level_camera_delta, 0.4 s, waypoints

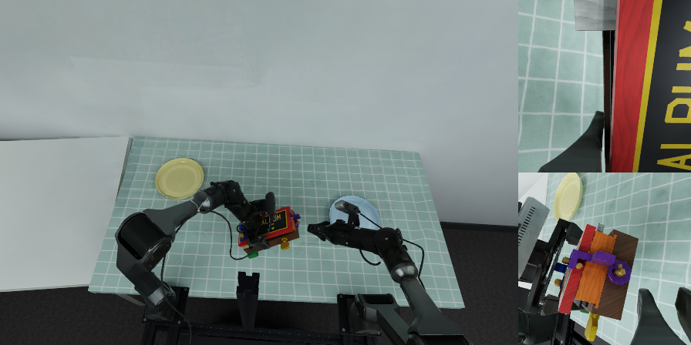R 187 843 329, -66 63 41, 72 69 9, 22. L 44 895 334, 52 83 -22, -2 -24 -97, 87. Camera 1025, 2 85 53, 100 -3 0

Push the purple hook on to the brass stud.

R524516530522487465495 L469501546498466505487
